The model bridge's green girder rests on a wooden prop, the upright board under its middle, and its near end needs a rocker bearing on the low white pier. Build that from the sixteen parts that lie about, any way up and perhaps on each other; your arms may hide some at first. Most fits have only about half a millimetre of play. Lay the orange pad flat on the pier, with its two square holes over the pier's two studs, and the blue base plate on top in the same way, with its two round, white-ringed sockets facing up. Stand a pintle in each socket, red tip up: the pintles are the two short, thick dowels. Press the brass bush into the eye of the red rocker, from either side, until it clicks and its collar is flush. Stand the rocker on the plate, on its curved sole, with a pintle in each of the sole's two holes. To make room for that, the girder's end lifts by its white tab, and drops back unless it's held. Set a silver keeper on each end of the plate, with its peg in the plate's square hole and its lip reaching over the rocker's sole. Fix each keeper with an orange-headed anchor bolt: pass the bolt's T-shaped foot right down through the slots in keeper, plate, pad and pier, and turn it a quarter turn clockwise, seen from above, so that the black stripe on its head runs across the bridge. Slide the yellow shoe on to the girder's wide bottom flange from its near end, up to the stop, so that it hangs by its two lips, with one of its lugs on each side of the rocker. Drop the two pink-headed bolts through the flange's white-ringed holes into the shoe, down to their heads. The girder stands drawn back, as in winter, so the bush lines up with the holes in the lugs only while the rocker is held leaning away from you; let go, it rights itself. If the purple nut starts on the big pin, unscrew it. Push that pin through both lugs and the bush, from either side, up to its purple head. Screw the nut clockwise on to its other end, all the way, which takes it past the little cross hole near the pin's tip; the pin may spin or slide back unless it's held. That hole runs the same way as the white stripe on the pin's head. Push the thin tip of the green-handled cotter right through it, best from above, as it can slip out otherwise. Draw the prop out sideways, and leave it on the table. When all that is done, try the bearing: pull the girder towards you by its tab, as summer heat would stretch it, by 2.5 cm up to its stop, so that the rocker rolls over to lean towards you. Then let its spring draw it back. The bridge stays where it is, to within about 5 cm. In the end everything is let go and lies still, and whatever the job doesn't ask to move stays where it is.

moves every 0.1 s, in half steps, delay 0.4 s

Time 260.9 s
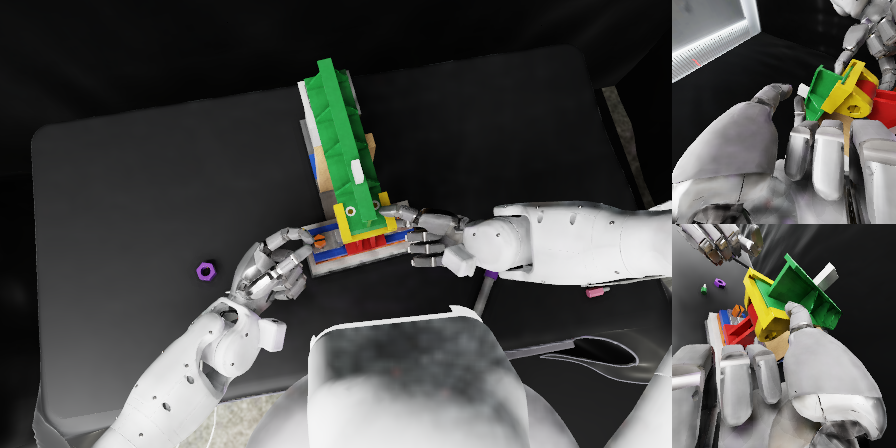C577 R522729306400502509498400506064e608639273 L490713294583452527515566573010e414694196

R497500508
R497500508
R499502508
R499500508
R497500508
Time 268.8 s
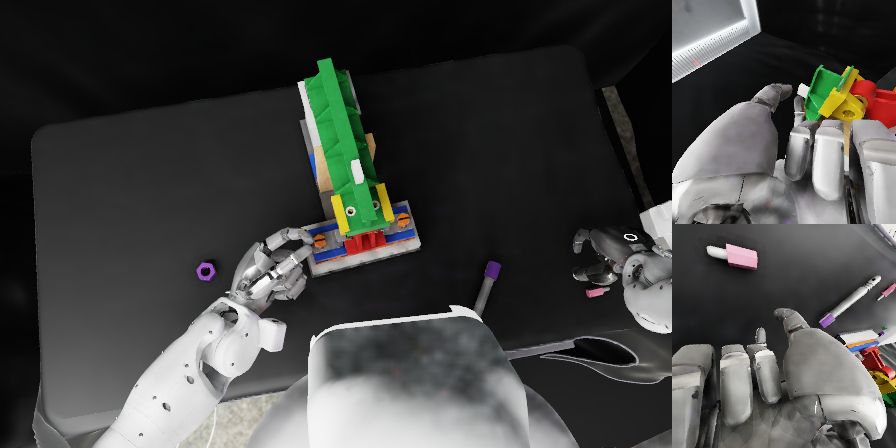C577 R618764294488599491477489403030e631641250 L490713294583452527515566573010e414694196

R512502475507476495500e508502485
R508502473505478497500e508502487
R506502475503482496500e506502487
R505504479503484496500e506502489
R505502483502486498500e505502491
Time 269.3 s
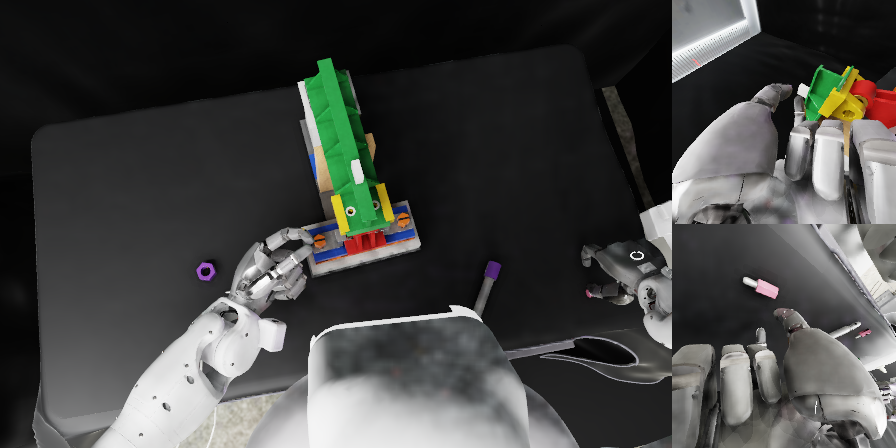C577 R623765288497600497500497400030e634641246 L490713294583452527515566573010e414694196

R502502484502490498500e503502492
R500500488502492500500e503500496
R501500492e500500498
Re500500498
hold
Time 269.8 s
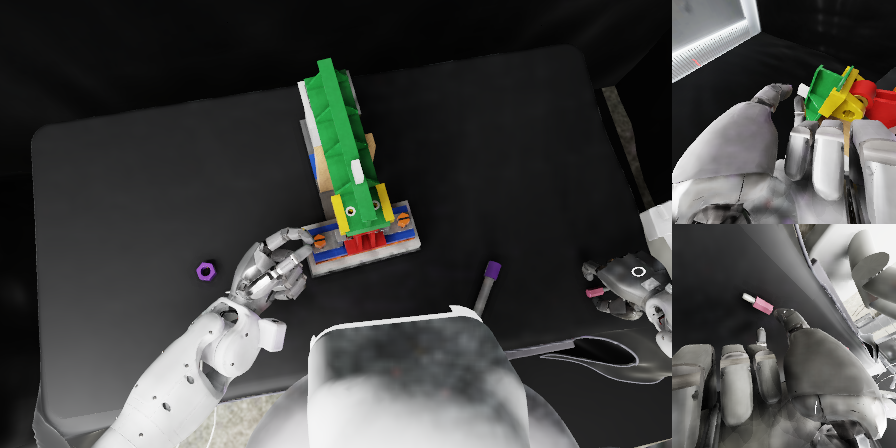C577 R625766281501600500518500402030e636642243 L490713294583452527515566573010e414694196

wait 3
R506512501
R512520504
R510522500
R510520500e503520494
R510518498e503520490
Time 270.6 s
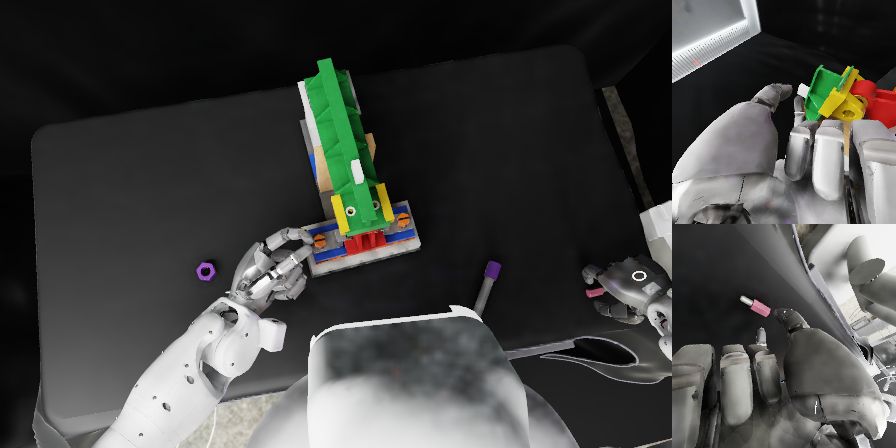C577 R625766280500600501521501402030e636642242 L490713294583452527515566573010e414694196

R509512495
R504508499
R504510501
R502506498500500500479
R500502498498500500479e506502489
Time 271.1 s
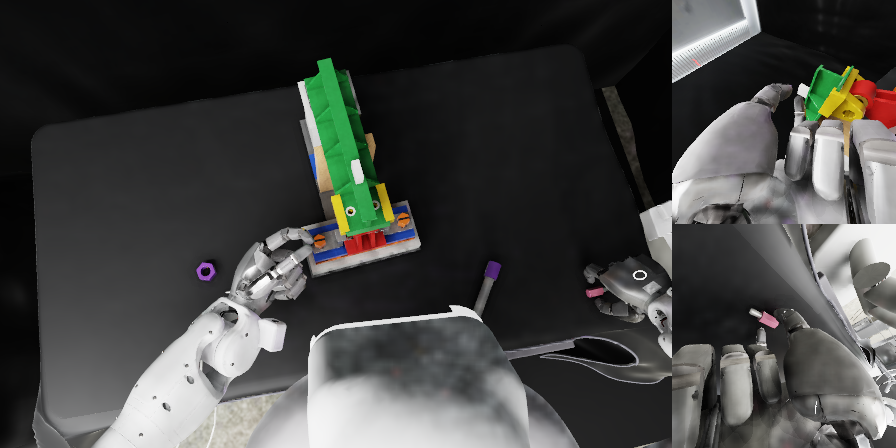C577 R628771281500600501521501402030e636647243 L490713294583452527515566573010e414694196

Re506502489
hold
hold
hold
R500488500
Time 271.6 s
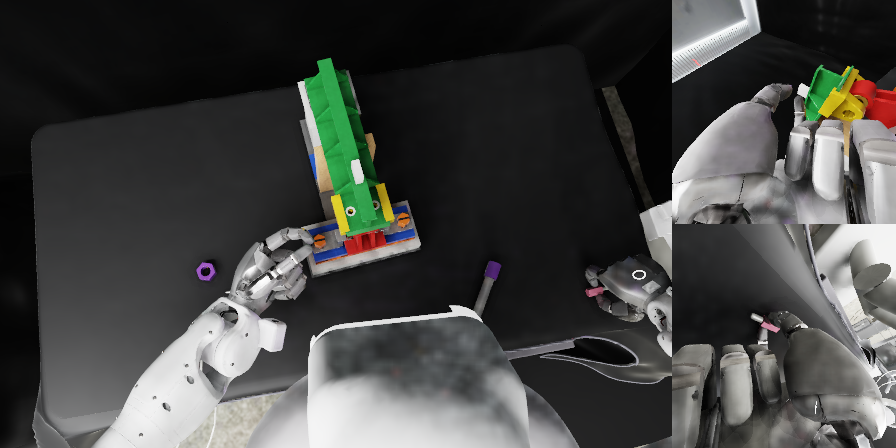C577 R629772281500600500521500402013e635649243 L490713294583452527515566573010e414694196

R500478500
R499472504
R500472502
R499472504
R499482504
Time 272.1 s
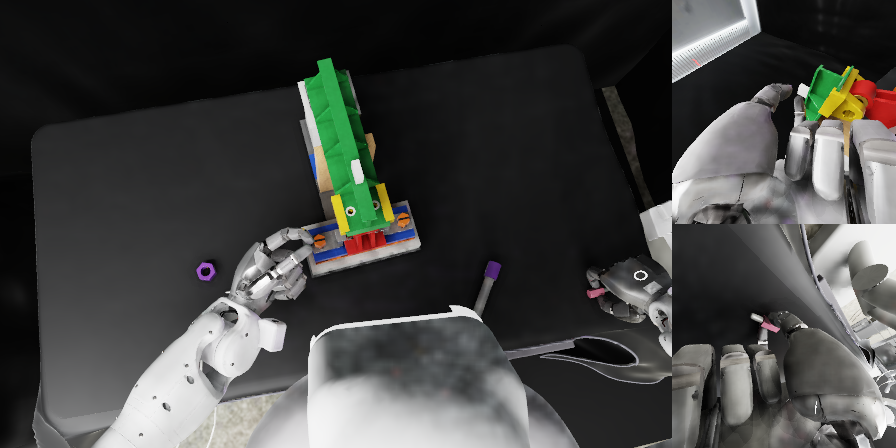C577 R629771281501600500521500402013e637648241 L490713294583452527515566573010e414694196

R499492504e508504477
Re504504486
hold
hold
hold
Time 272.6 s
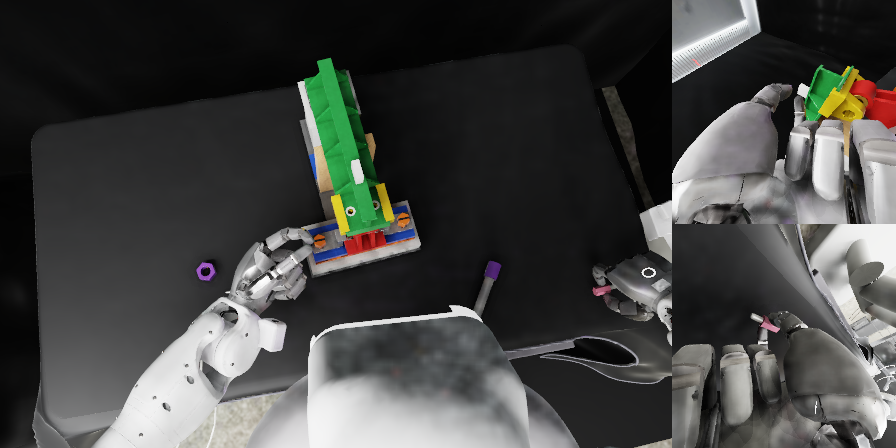C577 R629765281501600500521500402013e640644232 L490713294583452527515566573010e414694196

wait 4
R497500504e500500502
R486496510504498503500e499500504
R471492520505498509500e497502508
R455488530504498513500e496502514
R440486533504496515500e495504517
R427482540507494519500e493506519
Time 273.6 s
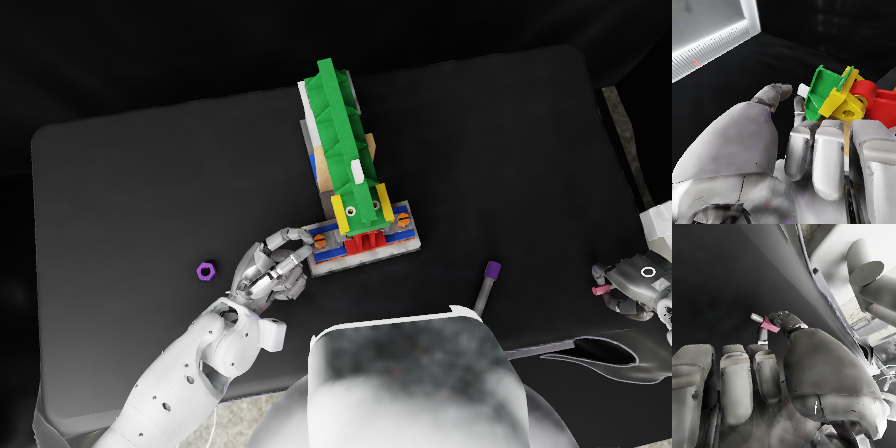C577 R628765281500600501521501402013e640645231 L490713294583452527515566573010e414694196

R413478541509494524500e493510521
R401476540506494525500e492512523
R391472538506492529500e490516523
R381466535507492531500e490520523
R376462530507494533500e488524523
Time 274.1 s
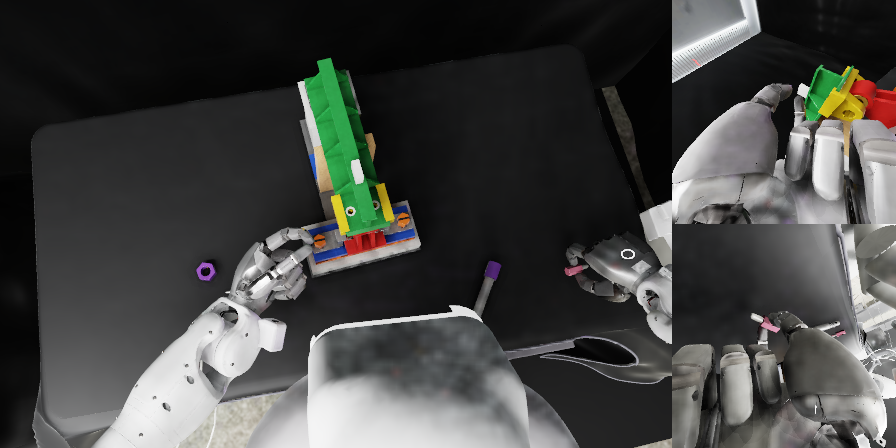C577 R612760291485599506524510403013e639646235 L490713294583452527515566573010e414694196

R374456527506494537500e489528521
R377450524506494539500e487532518
R382446518504496539500e488534514
R389444513504498539500e488536510
R401440511504500539500e489536508
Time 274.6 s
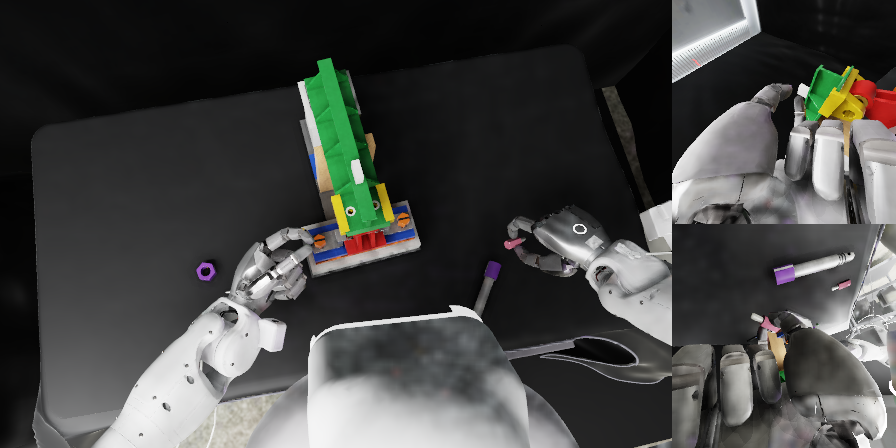C577 R581750302456589512524525406012e636652241 L490713294583452527515566573010e414694196

R414438509504502537500e489536504
R426440509503502535500e490534500
R440444507501502533500e490534498
R452450507502504529500e492530497
R465456507502504525500e492526497
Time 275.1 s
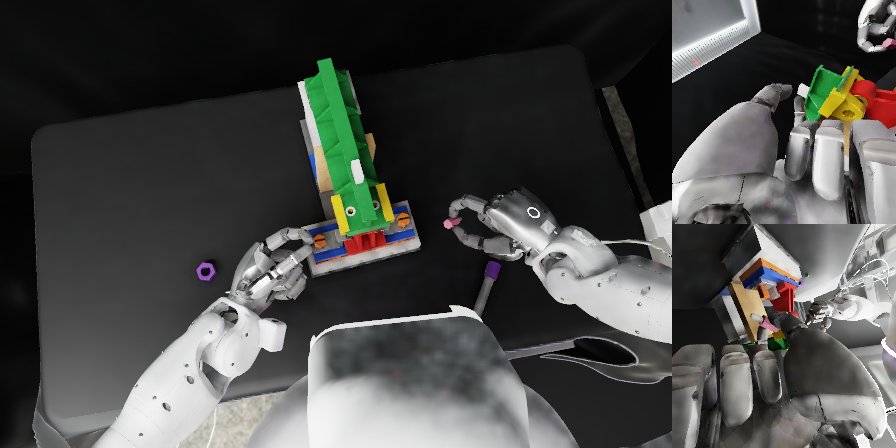C577 R551733307426565515514538408012e633661244 L490713294583452527515566573010e414694196

R475464504501504518500e495520495
R483474504502504512500e497514495
R491486503501502508500e496508497
R496496499e498504500
hold
